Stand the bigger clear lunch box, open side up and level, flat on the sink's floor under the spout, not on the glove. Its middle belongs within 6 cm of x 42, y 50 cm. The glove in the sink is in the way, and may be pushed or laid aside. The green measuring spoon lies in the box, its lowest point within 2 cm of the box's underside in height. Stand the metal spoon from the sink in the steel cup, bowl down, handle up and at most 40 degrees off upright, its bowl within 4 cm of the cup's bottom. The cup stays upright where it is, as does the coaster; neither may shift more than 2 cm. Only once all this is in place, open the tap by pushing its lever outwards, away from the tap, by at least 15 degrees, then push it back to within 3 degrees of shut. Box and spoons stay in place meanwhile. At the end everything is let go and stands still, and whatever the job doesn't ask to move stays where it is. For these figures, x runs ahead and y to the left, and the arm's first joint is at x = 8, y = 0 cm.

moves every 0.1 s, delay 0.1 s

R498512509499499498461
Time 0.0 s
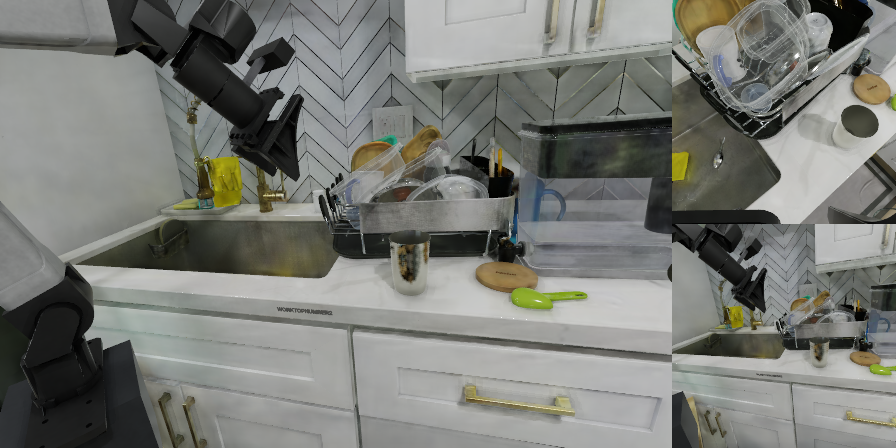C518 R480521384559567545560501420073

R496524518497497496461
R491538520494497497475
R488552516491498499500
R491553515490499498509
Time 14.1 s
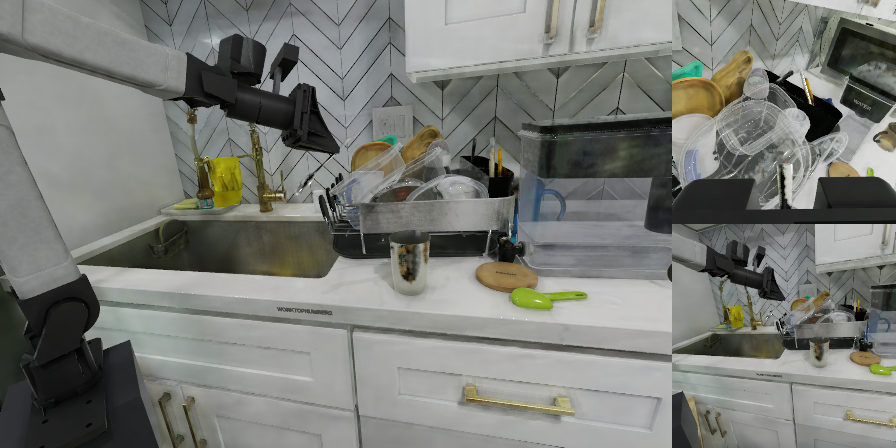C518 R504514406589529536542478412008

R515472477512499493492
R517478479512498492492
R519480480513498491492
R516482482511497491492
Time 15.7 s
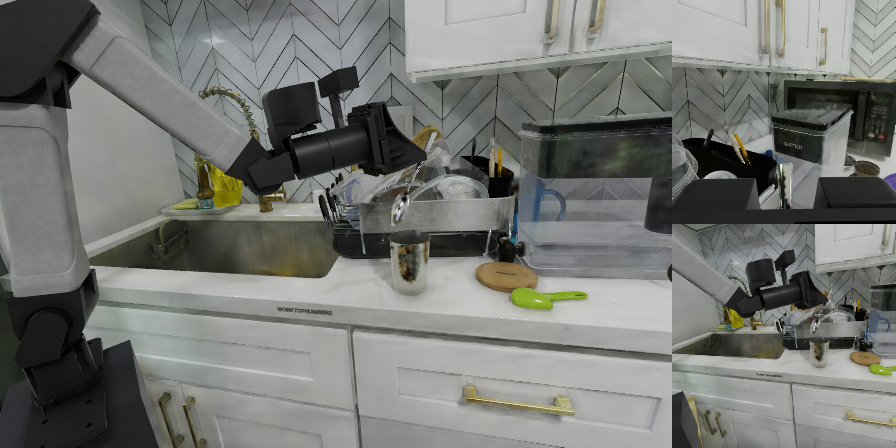C518 R536517381594487531531498405008

R501496502503497496492
R501495502504497495492
R502495502504497495492
R500496503503497496492
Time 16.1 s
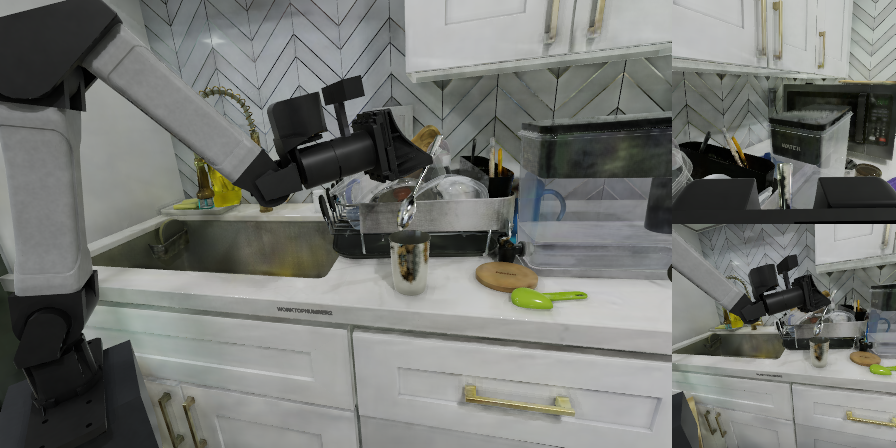C518 R539519380593483531532499405008

R498494504502497497492
R496490505502497497492
R495488504502497497492
R495488504502497497492
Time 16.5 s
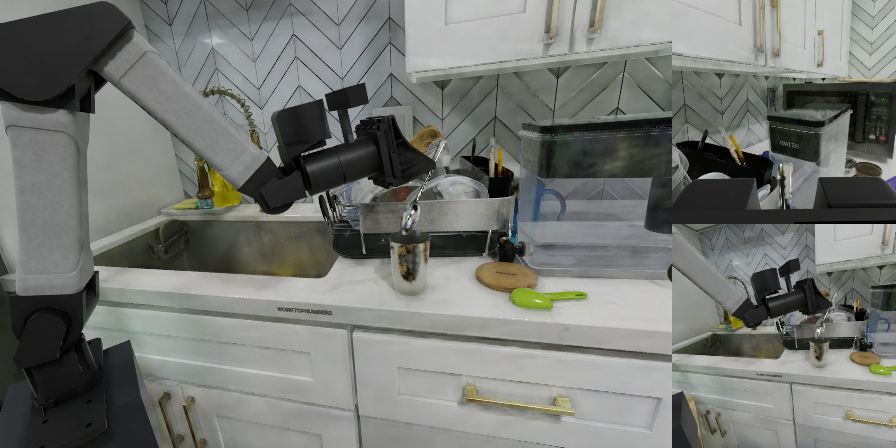C518 R539520380593483531532499405008

R495488504502497497492
R496489504501497497492
R496490503501498497492
R497490501
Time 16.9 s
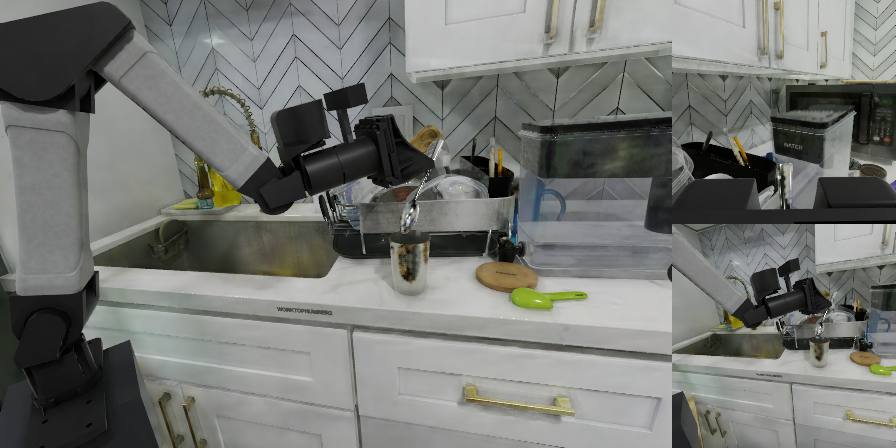C518 R539520381593482533534500406008

R498492500
R498492500
R498493500
R498493499
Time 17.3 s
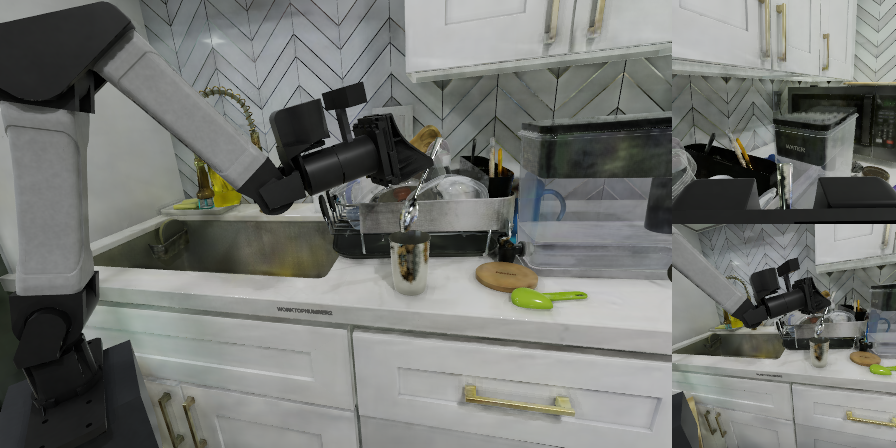C518 R539519381592481534534500406008

R499495500
R500498500
hold
hold
